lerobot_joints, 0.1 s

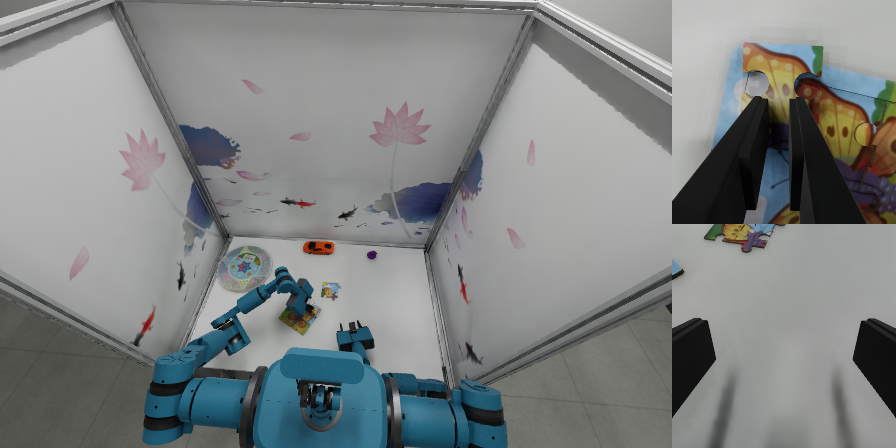R joints 115 -88 2 110 -24 -94 -109, 374 -73 59, 76 19 -63, 25 -97 1, 72. L joints -121 -87 143 -95 -44 94 44, 447 118 28, -10 -36 -93, -96 27 0, 10. Camera -83 -29 1294, 65 4 -76, 8 -100 1
{"right_j1.pos": 114.9, "right_j2.pos": -88.3, "right_j3.pos": 2.2, "right_j4.pos": 109.6, "right_j5.pos": -24.4, "right_j6.pos": -94.4, "right_j7.pos": -108.8, "right_grip.pos": 100, "left_j1.pos": -120.6, "left_j2.pos": -87.2, "left_j3.pos": 143.0, "left_j4.pos": -94.7, "left_j5.pos": -43.5, "left_j6.pos": 94.3, "left_j7.pos": 44.1, "left_grip.pos": 14}

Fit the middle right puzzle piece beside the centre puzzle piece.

{"right_j1.pos": 114.9, "right_j2.pos": -88.3, "right_j3.pos": 2.2, "right_j4.pos": 109.6, "right_j5.pos": -24.4, "right_j6.pos": -94.4, "right_j7.pos": -108.8, "right_grip.pos": 100, "left_j1.pos": -120.8, "left_j2.pos": -87.8, "left_j3.pos": 143.0, "left_j4.pos": -94.2, "left_j5.pos": -43.1, "left_j6.pos": 94.1, "left_j7.pos": 43.3, "left_grip.pos": 8}
